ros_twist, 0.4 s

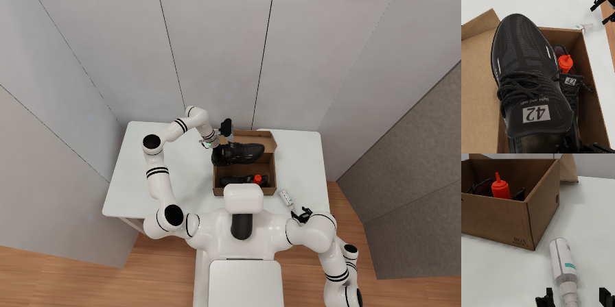R 186 -300 74, 66 38 -64, 43 -90 -9, 61. L 374 79 235, -10 -35 -93, -99 -4 12, 5. Camera -172 40 1329, 47 1 -88, 5 -100 2

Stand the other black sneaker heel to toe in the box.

right_twist: {linear: {x: -0.012, y: -0.005, z: -0.012}, angular: {x: -0.12, y: -0.14, z: 0.11}}
right_gripper: {position: 0.062}
left_twist: {linear: {x: 0.003, y: -0.035, z: -0.006}, angular: {x: 0.10, y: -0.14, z: -0.25}}
left_gripper: {position: 0.000}
